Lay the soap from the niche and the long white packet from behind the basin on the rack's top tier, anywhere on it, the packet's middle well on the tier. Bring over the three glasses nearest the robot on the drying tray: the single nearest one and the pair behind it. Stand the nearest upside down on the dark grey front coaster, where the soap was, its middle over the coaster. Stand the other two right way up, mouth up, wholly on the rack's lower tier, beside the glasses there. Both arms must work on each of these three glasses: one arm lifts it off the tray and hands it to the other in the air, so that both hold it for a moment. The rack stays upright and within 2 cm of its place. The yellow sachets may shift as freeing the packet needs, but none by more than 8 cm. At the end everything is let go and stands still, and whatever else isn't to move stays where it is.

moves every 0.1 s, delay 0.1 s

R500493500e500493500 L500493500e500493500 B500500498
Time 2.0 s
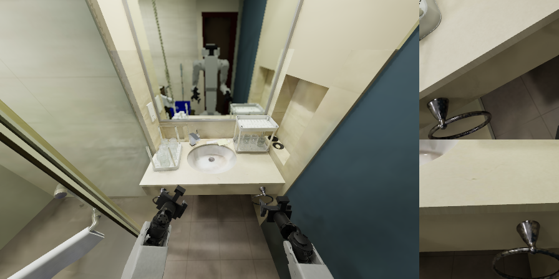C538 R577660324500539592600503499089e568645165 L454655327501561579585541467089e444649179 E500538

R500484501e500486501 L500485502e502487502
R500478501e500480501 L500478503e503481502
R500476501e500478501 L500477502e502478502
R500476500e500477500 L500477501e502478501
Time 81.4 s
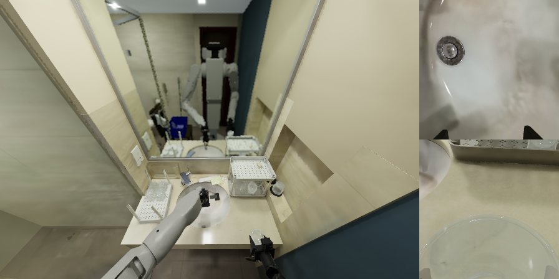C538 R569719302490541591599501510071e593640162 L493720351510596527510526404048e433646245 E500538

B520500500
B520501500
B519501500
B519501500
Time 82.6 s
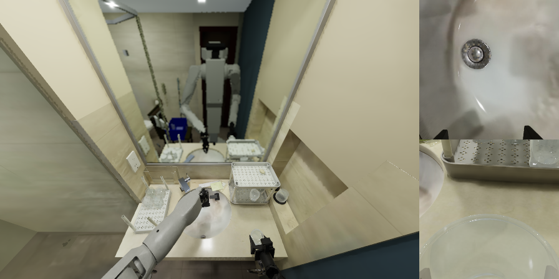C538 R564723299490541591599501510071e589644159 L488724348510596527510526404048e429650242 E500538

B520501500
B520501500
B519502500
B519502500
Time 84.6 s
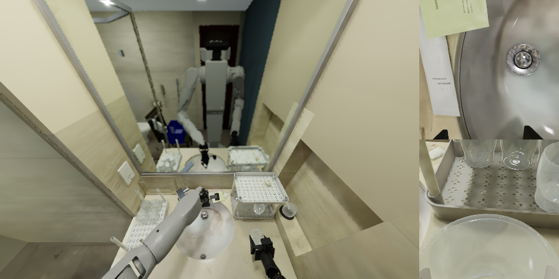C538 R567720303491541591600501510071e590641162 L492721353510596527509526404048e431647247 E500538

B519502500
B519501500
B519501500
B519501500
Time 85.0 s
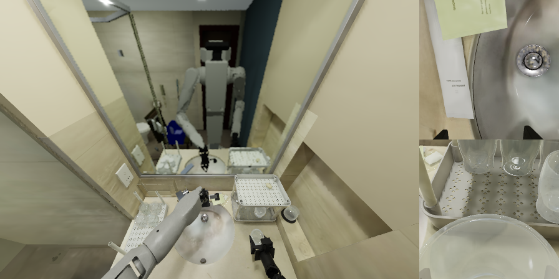C538 R568720301491541591600501510071e592641160 L493721350510596527509526404048e432647245 E500538

B520502500
B520502500
B520502500
B520502500
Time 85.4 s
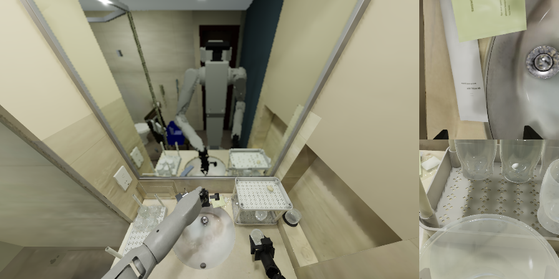C539 R566721300491541591600501509071e589642159 L491722350510596526509526404048e430648244 E500538

B514502500
B509501500
hold
hold
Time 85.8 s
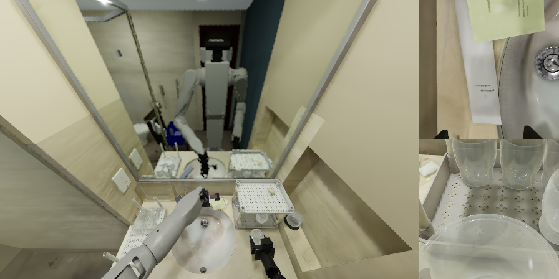C538 R568720300491541591600501510071e591641160 L492720350510596527509526404048e432647244 E500538

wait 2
R497499514 L504511507498498500500
R494500529 L509523513496496499500
R494498532 L512522513496496499500
R494495536 L516519515496497498500
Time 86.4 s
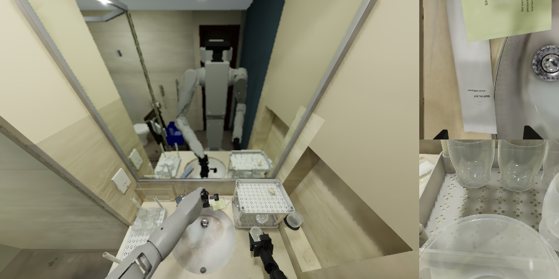C538 R568721306491541591600500509071e590643164 L492728351508597522513521403048e437647247 E500538

R493499536 L514523518496496498500
R494503528 L510521516496496499500
R494501531 L509507508
R494501534 L506498504
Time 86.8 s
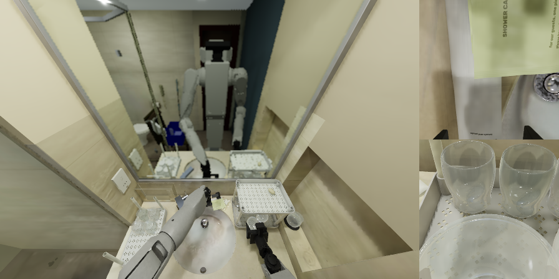C538 R567721318492541591600500509071e588648174 L496737355508598517518516403048e448646253 E500538

R494508532 L502496502
R495510528 L501497501
R496512518 L501498501
R496513511 L501498501
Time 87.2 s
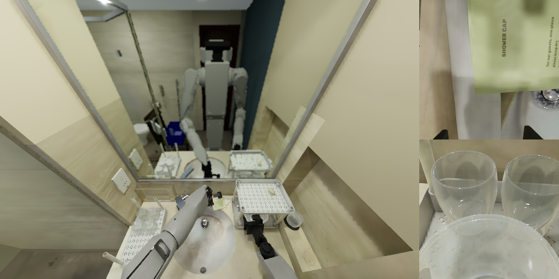C538 R566725329492540591600500509071e586651184 L498737356509598517518515403048e450646254 E500538

R497513505 L501498501
R497513503 L500498501
R497511502 L500498501
R497511502 L500498501
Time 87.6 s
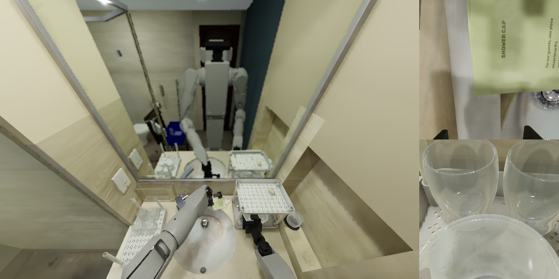C538 R566730330492541591600500509071e584653188 L499737356509598517518515403048e450646254 E500538

R497505502 L500498501
R497501501
R497499501501500500515
R497499500501500500515
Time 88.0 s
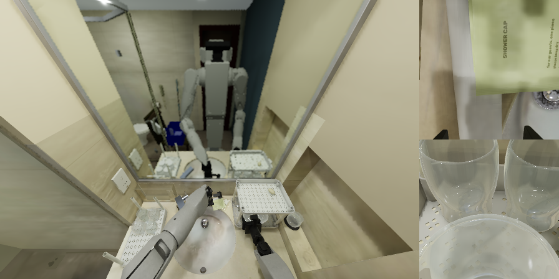C538 R566733331492540591600501508071e583653190 L499736356509598517518515403048e450646254 E500538

R497499500500499500513
R498502499
hold
hold
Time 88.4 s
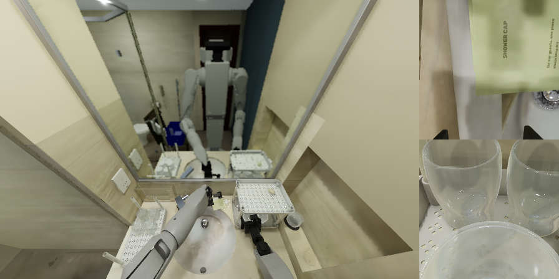C538 R565732331492539592600501509084e583653189 L499736356509598517518515403048e450646254 E500538

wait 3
R503495487499501499500
R507491476
R508486468
R509491461
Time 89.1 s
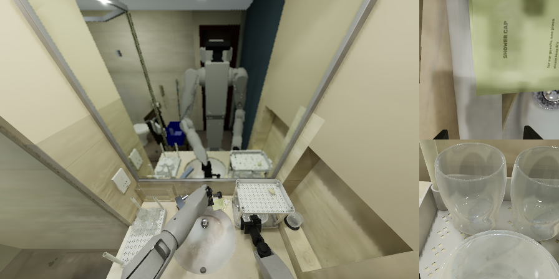C538 R564728326491538592600501509084e584651183 L499736356509598517518515403048e450646254 E500538

R509489461
R507486466e503486465
R505488474e501488473
R505491479
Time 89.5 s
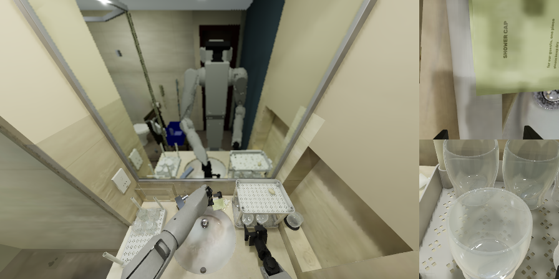C538 R568724313492539592600500508084e587647171 L499736356509598517518515403048e450646254 E500538

R503492481
R503491484
R504492487
R503494489
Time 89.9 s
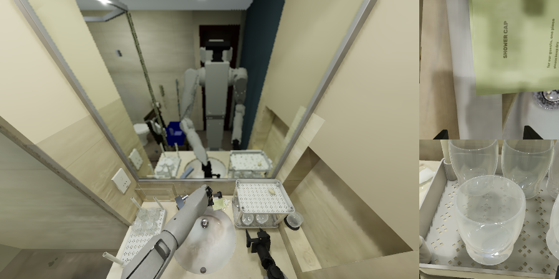C538 R567721307491539591600501509084e587644165 L499736356509598517518515403048e450646254 E500538

R503494492
R504496492
R505495492
R505495493
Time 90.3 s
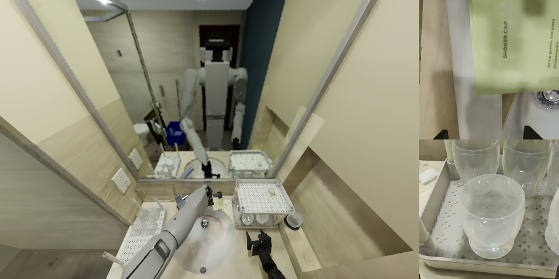C538 R566720304491540591600501509084e588643163 L499736356509598517518515403048e450646254 E500538

R505495494
R504497496
R504497499
R504498500
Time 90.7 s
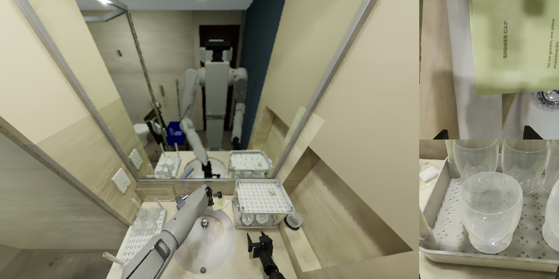C538 R567719302491540591600501509084e589642161 L499736356509598517518515403048e450646254 E500538

R504498500
R504498501
R503498500
hold
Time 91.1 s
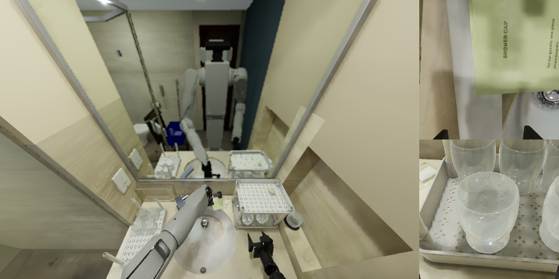C538 R568719303492540591600501509084e589642161 L499736356509598517518515403048e450646255 E500538

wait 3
L499503501498500499500
L498507503495500499500
L495509506494500499500
L496507508494500499500
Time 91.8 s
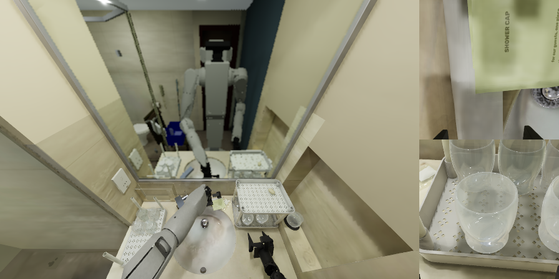C538 R568719302492540591600501509084e589642161 L496739357510599514518512402048e451645257 E500538

L501506507494500499500
L502507506494500499500
L501506504497500499500
L501504502
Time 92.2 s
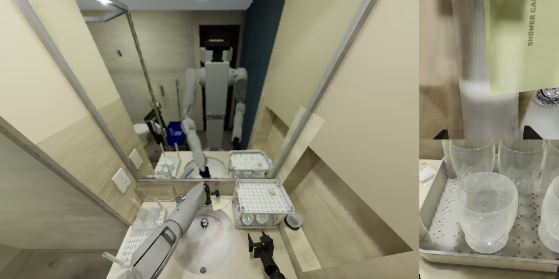C538 R568719302492540591600501509084e589642161 L495743359511599505518503402048e455642263 E500538

L500503500
L500504500
L501504499
L500505499
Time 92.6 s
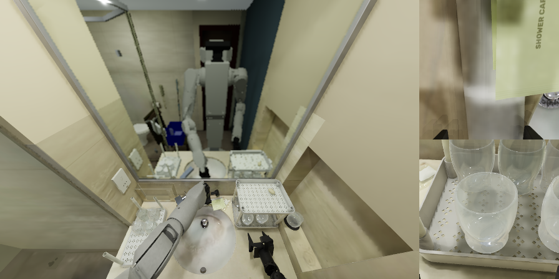C538 R568719302492540591600501509084e589642161 L495743360512599505518503402048e456642265 E500538

L499505499
L500500500500500500500 B500500500
L500500500
L496497499
